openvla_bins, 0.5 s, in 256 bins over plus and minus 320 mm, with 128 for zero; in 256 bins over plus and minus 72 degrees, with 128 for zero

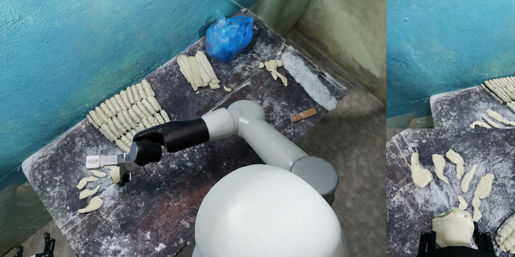R -276 171 924, -54 39 75, -13 -92 38, 56. L -453 329 700, -43 -70 58, 89 -42 16, 69. Camera 1021, 0 -37 -93

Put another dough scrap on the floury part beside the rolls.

107 151 143 128 120 116 200 128 128 128 128 128 128 255
